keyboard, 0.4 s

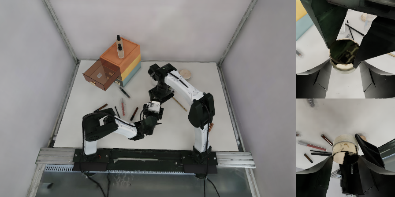R 55 827 476, -1 100 0, 60 1 -80, 54. L 52 867 469, 24 9 97, 97 0 -24, 61. Camera 989, 1 86 52, 100 -1 0

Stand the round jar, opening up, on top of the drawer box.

R> d1 q35 x41 L> r1 x41
